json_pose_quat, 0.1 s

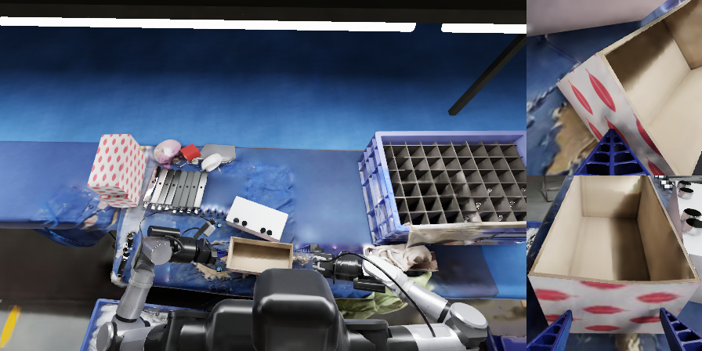R 241 -77 59, 12 93 -36, 99 -9 9, 73. L 261 179 65, 12 -74 -66, -59 -59 55, 0. Camera 77 27 1132, 44 2 -90, 3 -100 -1
{"right": {"position": [0.241, -0.077, 0.059], "rotation": [0.354, -0.592, -0.572, -0.443], "gripper": 0.073}, "left": {"position": [0.261, 0.179, 0.065], "rotation": [0.370, 0.873, -0.260, 0.182], "gripper": 0.000}}

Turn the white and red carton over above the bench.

{"right": {"position": [0.238, -0.071, 0.053], "rotation": [0.362, -0.589, -0.570, -0.445], "gripper": 0.072}, "left": {"position": [0.257, 0.174, 0.059], "rotation": [0.381, 0.869, -0.260, 0.179]}}
